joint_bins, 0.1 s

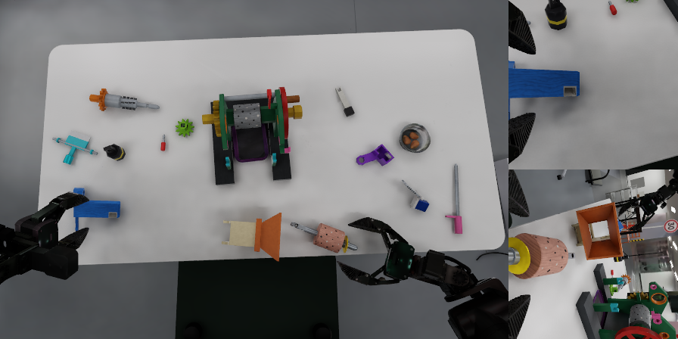R joints 21 -56 29 -83 -38 -39 46, 244 -200 31, 33 91 -25, 92 -37 -11, 89. L joints -4 105 -49 -119 4 1 -13, 325 395 60, 37 -25 -89, -89 17 -42, 71. Camera 284 -8 867, 17 1 -99, -3 -100 -1

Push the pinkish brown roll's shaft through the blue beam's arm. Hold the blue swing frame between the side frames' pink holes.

127 129 129 128 130 130 127 240 128 125 129 129 126 129 127 193
